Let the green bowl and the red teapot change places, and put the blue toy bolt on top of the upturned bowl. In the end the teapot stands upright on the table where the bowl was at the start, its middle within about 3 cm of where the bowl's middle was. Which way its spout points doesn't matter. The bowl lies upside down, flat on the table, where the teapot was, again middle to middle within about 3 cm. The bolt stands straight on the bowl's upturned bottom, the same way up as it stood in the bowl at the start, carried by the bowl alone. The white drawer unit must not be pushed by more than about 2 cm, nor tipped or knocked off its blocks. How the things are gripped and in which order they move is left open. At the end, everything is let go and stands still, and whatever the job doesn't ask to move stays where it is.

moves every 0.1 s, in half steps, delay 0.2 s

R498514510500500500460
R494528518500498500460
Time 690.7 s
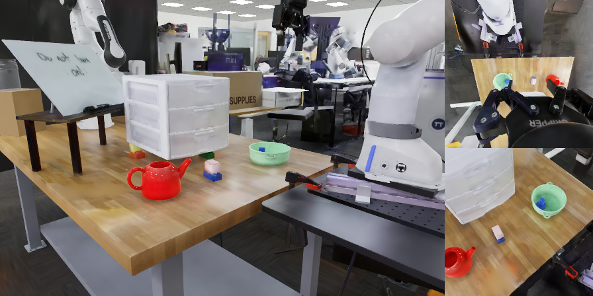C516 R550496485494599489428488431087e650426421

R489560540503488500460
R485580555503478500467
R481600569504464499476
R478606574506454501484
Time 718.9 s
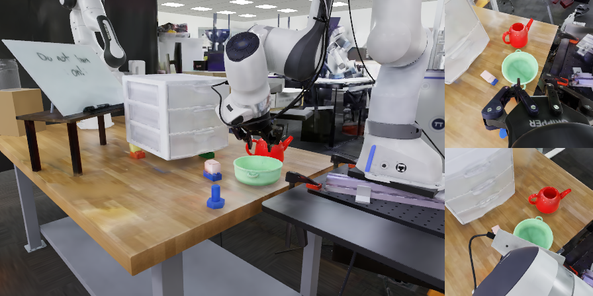C516 R528563462519575563595503468052e578419461

R478544492
R495536504
R503516507
R501504502
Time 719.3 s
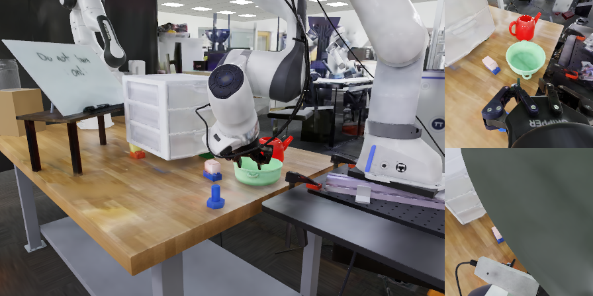C516 R522573457520571568596500472052e559432466

hold
hold
hold
hold
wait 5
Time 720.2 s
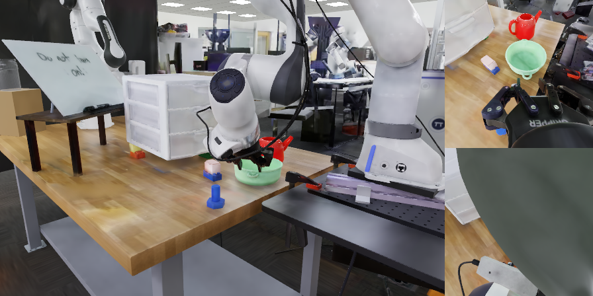C516 R522575458520571568596500472052e558433467

R503512510
R506522521
R508534529
R508540532
R504532525
R502524519
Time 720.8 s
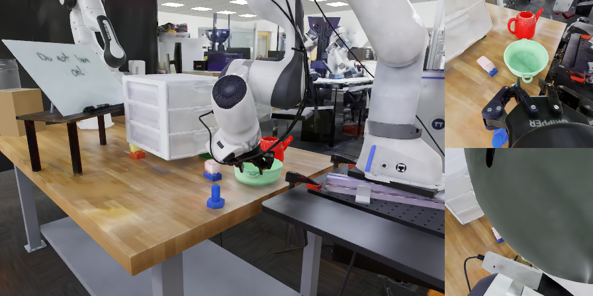C516 R524579462520571568596500472052e557434468

R501510507
R500506503
hold
hold
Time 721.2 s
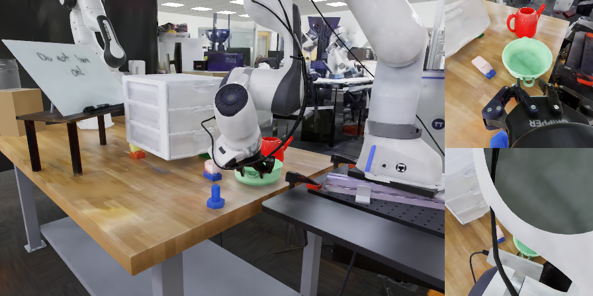C516 R525582465520571568596500472052e556436470

hold
hold
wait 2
R500500500500500500460
R500500500500500500460
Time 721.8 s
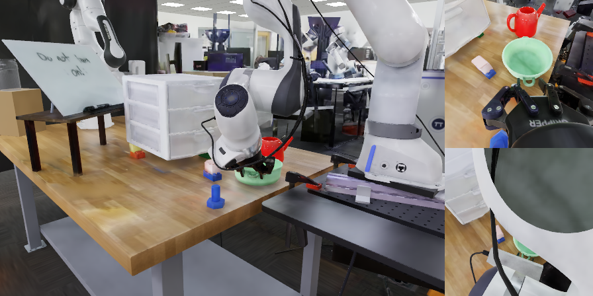C516 R525583465520571568596500472052e555436470

R500500500500500500460
R500500500500500500460
R500500500500500500467
R500500500500500500467
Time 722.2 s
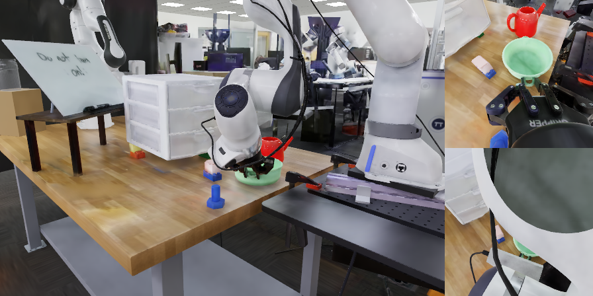C516 R524583465520571568596500472033e555436470

R500500500500500500467
hold
R500484500
R500468500
R494434499501502502490
R492412499503502503490
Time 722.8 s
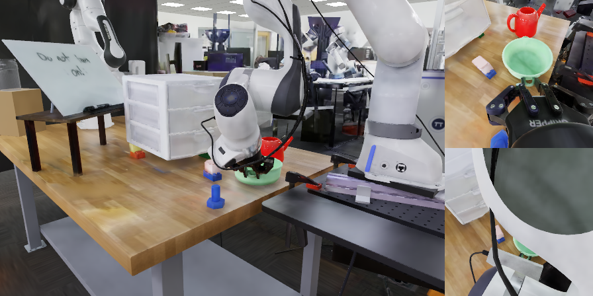C516 R524582465520571568596500472033e557435469

R463418496510514522490
R440436492517528540490
R429460482521536555490
R431468478523540564490
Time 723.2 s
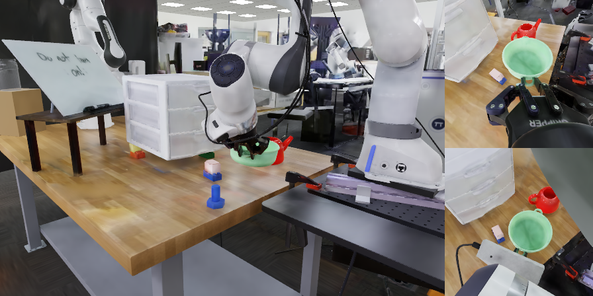C516 R520567465517570569594510467033e566426465

R438474471521536568490
R438474468518536570490
R437474469513536574490
R437474469511534574490
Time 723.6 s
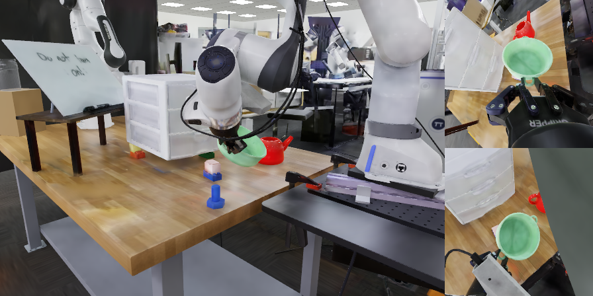C516 R504559459504564577560560447033e563427458

R438476468506530575490
R438474468505530576490
R437474473500528577490
R436472475499526578490
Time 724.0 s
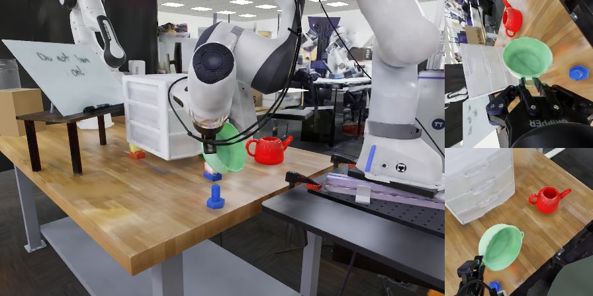C516 R492554453492558581511581443033e561429453

R433472484491524579490
R433474490489524578490
R432474508484522579490
R434474520483518578490
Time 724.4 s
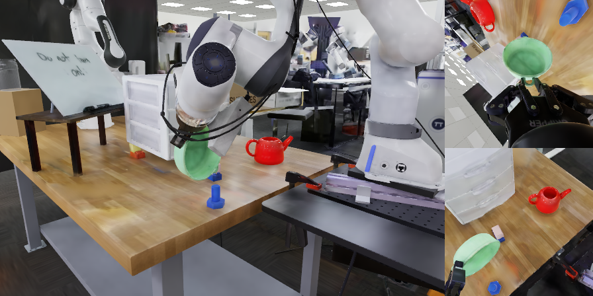C516 R476548447475550583446564445033e559430448

R437478540480514570490
R441476558479512566490
R452486562485508543490
R464496554494502521490
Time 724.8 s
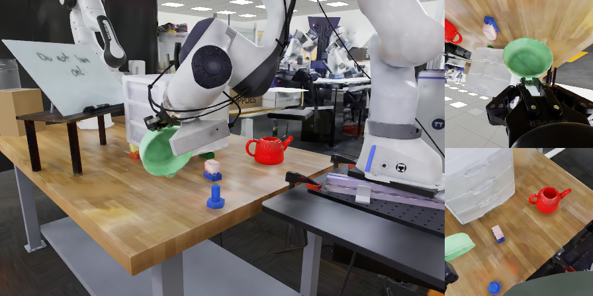C516 R463543451462543581417522449033e559430448

R485512520498502507490
R497522497
R504518489
hold
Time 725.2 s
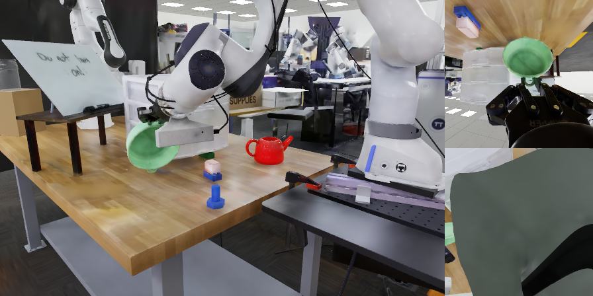C516 R456542462456541580413500452033e559430451

R498494504
hold
hold
hold
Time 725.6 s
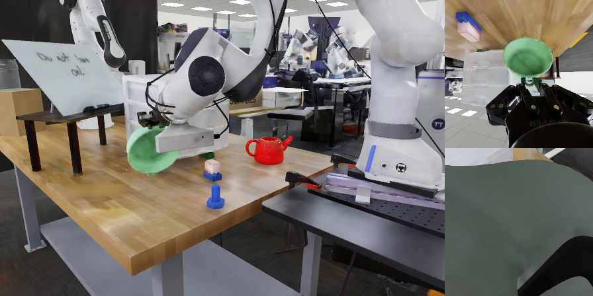C516 R456545461456541580412501452033e557432451

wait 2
R502506496
R504514492
R512532477
R518544465
R524544453497500500490
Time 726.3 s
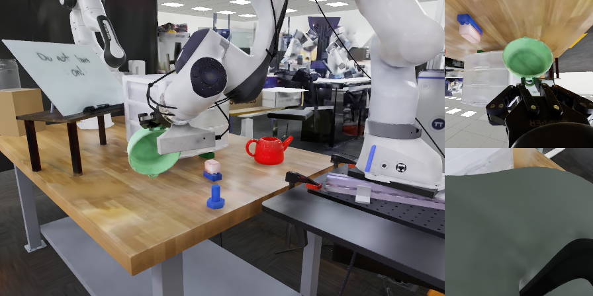C516 R457545460456541580413501452033e557432451

R525536449
R528544449487500493490
R531552452480502488490
R525560462469502484490
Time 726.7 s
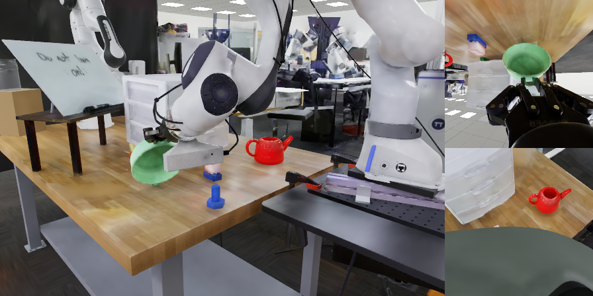C516 R462554449456543579413500451033e554435448

R520564471467502481490
R515572480465502479490
R512574486465502479490
R505576491471500483490
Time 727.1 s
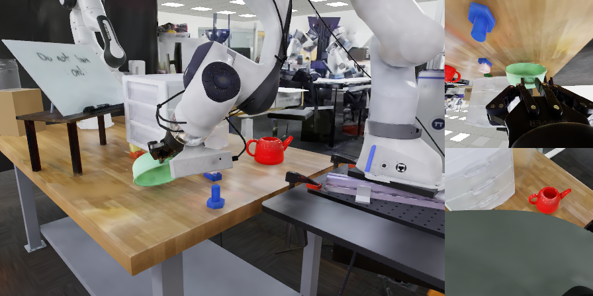C516 R466563442461560570413500451033e554435449

R502574496476500486490
R502570493485500491490
R501566494492500496490
R501546494
